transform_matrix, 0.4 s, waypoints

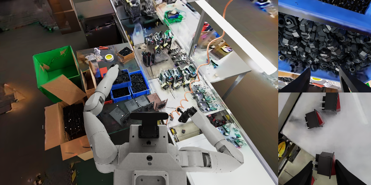R 462 -321 39, 6 32 -95, 81 -57 -14, 36. L 848 299 197, 32 8 -94, -49 86 -9, 46. Camera -175 23 1475, 55 3 -84, 3 -100 -2
right matrix: 0.584 0.809 0.065 0.462 0.757 -0.572 0.317 -0.321 0.294 -0.137 -0.946 0.039; gripper: 0.036
left matrix: -0.809 -0.495 0.317 0.848 -0.496 0.864 0.084 0.299 -0.316 -0.089 -0.945 0.197; gripper: 0.046

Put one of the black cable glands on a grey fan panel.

right matrix: 0.581 0.811 0.068 0.465 0.758 -0.570 0.317 -0.324 0.296 -0.132 -0.946 0.042; gripper: 0.001
left matrix: -0.808 -0.497 0.318 0.848 -0.497 0.863 0.087 0.300 -0.317 -0.088 -0.944 0.197; gripper: 0.047
